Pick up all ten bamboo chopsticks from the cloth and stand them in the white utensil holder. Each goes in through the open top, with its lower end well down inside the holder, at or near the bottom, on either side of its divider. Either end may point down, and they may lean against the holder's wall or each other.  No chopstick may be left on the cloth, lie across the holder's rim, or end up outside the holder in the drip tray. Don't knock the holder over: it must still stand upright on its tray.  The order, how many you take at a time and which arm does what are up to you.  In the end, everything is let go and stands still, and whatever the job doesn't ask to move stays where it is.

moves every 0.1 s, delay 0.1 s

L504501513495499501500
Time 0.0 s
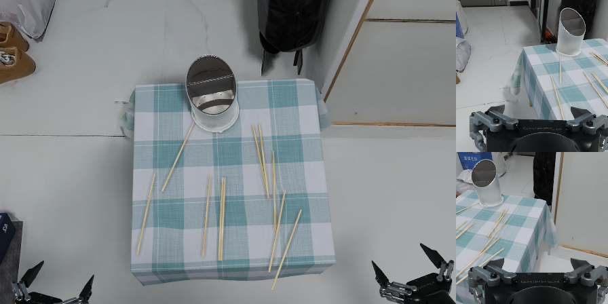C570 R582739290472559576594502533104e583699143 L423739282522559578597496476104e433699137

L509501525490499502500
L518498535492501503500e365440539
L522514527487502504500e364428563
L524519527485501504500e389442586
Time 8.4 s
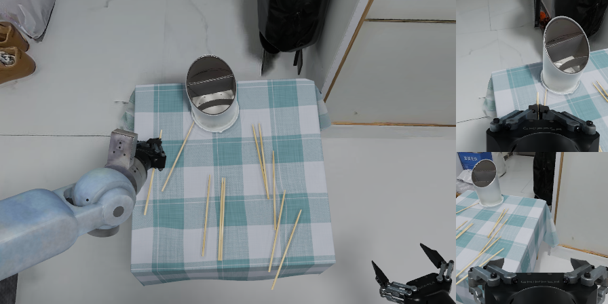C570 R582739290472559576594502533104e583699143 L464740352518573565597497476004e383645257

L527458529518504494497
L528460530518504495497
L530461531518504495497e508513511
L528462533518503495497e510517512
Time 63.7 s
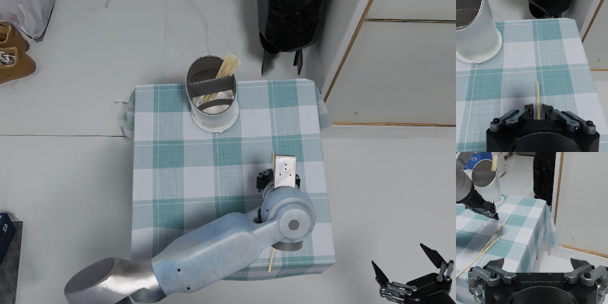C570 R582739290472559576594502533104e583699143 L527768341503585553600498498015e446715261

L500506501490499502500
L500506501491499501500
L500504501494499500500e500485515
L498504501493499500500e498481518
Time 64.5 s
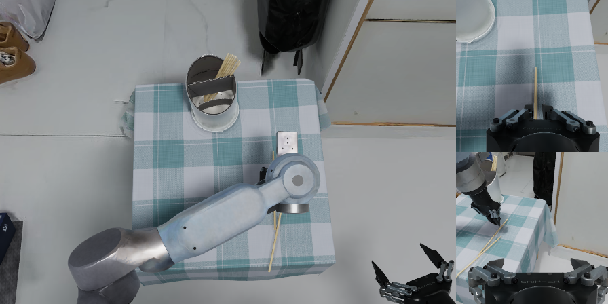C570 R582739290472559576594502533104e583699143 L529773338502596529600498501015e449705272

L495499507
L497501501
L498501500
hold
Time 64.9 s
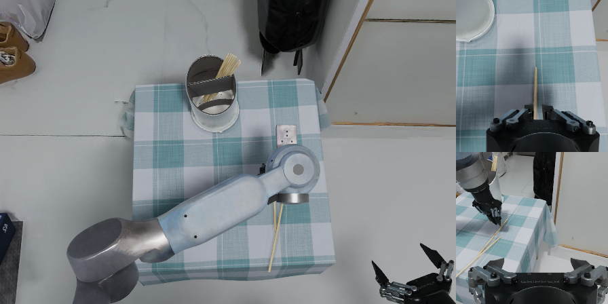C570 R582739290472559576594502533104e583699143 L529773339502596527600498502015e449701275

hold
L498507502
L497513504501499501500
L496517502e499491506
L499517499e498487509
L497509502
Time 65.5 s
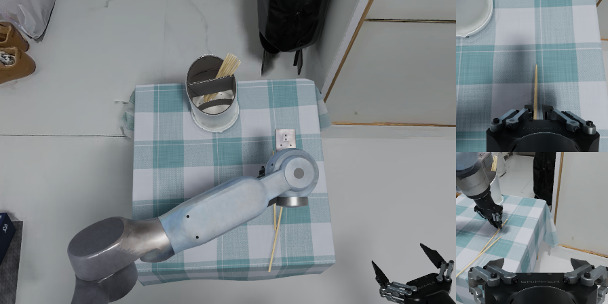C570 R582739290472559576594502533104e583699143 L529778339502596527600498502015e449700276

L496505502
L498503501500500500485e498487509
L498502501499500500485e497483511
L495501502500500502492
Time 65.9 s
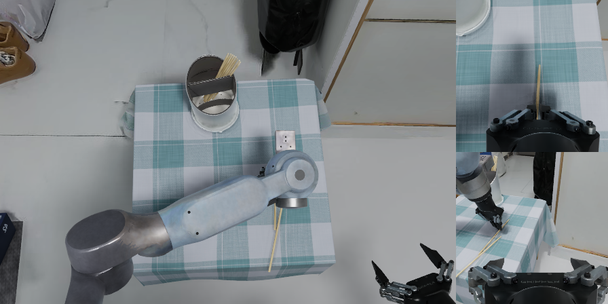C570 R582739290472559576594502533104e583699143 L529780340502596527600497502006e448697278

L496501502
L498488501507500501500
L498476502514501500500e484487506
L502467500517503499497e481483508
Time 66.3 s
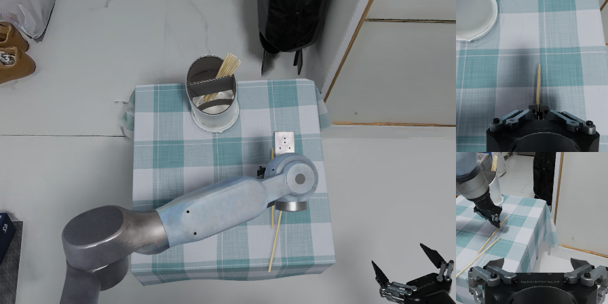C570 R582739290472559576594502533104e583699143 L527777341500594534600499503004e446694280

L501462504519504500497
L499461505519503500497
L497463506518503500497
L495462511518502500497
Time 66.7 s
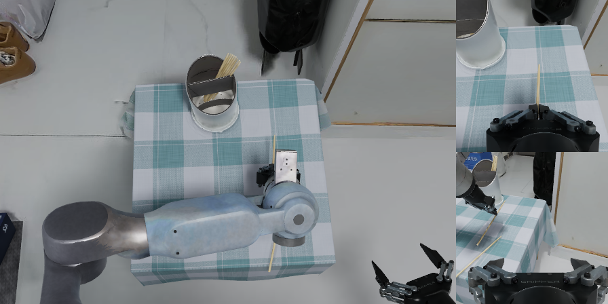C570 R582739290472559576594502533104e583699143 L526762344501582558600499499004e439689281

L493461514518502500497
L490461518518502500497
L487462520518502501497
L483463525518502501497
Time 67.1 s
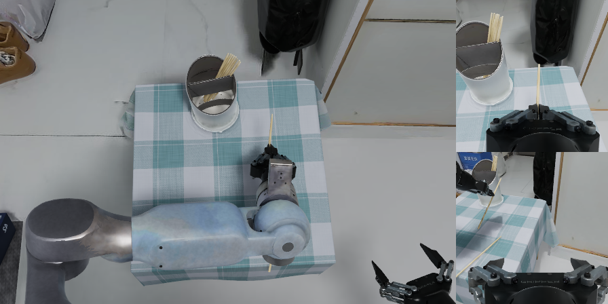C570 R582739290472559576594502533104e583699143 L522746351502563578600501497004e433685282

L482462528518502500497
L479462532518502500497
L479463533519502500497e478498493
L476464535519501501497e479502491
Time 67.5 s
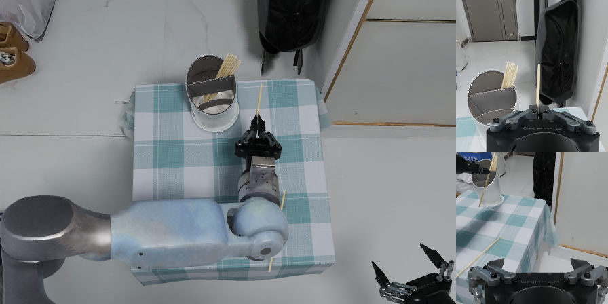C570 R582739290472559576594502533104e583699143 L514729363504539592600503494004e425680282

L475469535517501500497
L475468537518501500497
L473467538518501501497
L475468537518501501497e488504493
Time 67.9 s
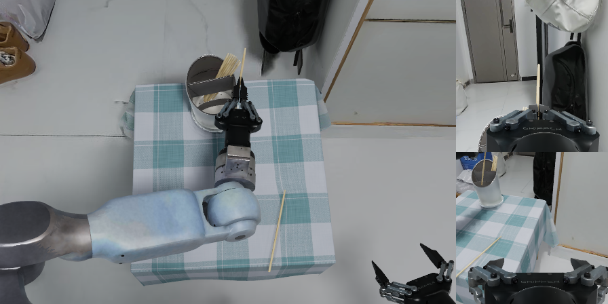C570 R582739290472559576594502533104e583699143 L505715377507513599600505492004e418680279

L474468536519500500497e492509492
L475473534518500499497
L475474533517500500497
L483485521510500501497
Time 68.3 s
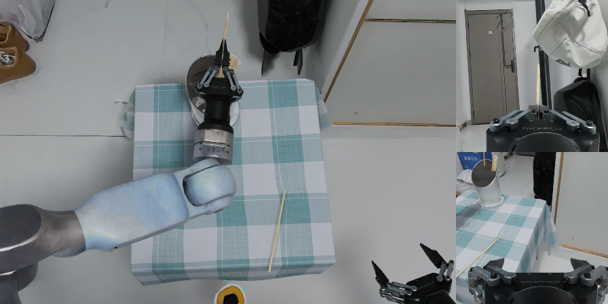C570 R582739290472559576594502533104e583699143 L496701391509486599599507492004e416681277

L493497508
hold
L501498500
L501498500
L501498500
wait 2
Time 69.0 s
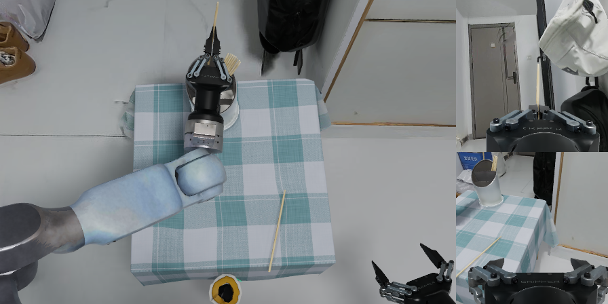C570 R582739290472559576594502533104e583699143 L493699394509481598599509493004e416681277

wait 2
L499515499
L497530498
L496534498
L495535498e506525490
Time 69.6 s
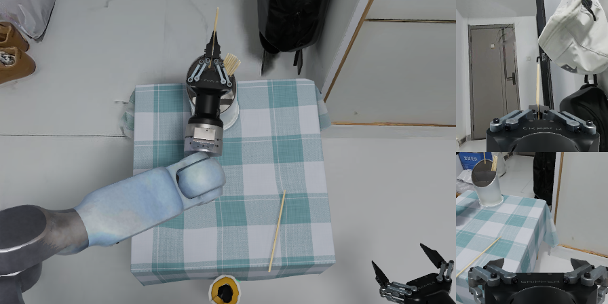C570 R582739290472559576594502533104e583699143 L493704394510480597599508492004e417684276

L496535498e507529488
L492540498
L493540498
L494538498
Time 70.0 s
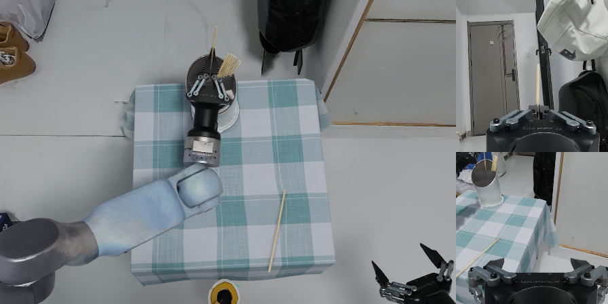C570 R582739290472559576594502533104e583699143 L492717393510480597599508492004e420693272

L494540497e512529484
L494536498e511529482
L490533499498497499497
L494519499499498499517
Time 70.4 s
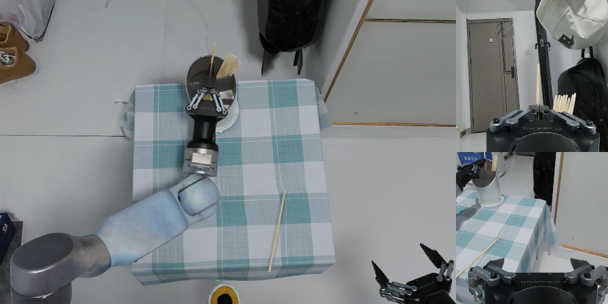C570 R582739290472559576594502533104e583699143 L490731392510480598599509492004e424702268

L497509500500499500517
L498503491497500500514e489507488
L498502482493500500500e478506484
L501504471489500500500
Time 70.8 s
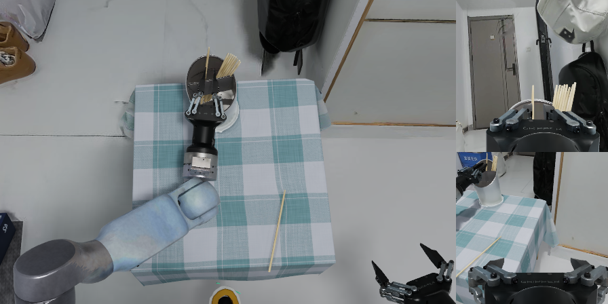C570 R582739290472559576594502533104e583699143 L490735390509483598599509492019e423704265

L508503466488500500500
L511502466489501499500
L515506466489501500500
L515509466488501500500e491507486
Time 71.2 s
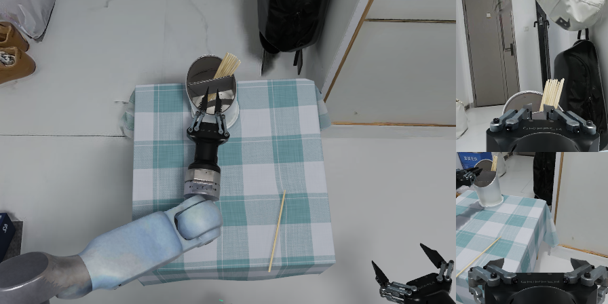C570 R582739290472559576594502533104e583699143 L492736378509499600599509491019e414704261

L518510465488501500500e494510485
L510507478492500499500
L512507480492500500500
L513511475489500501500
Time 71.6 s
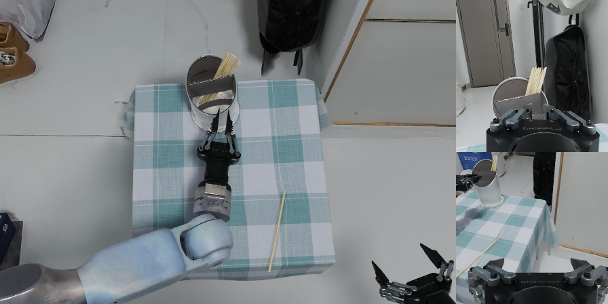C570 R582739290472559576594502533104e583699143 L498740367510513599599508489019e412706257

L520511469488501500500
L513506480493500500500
L514507481493500500500e506511493
L516513476489500501500e509513491
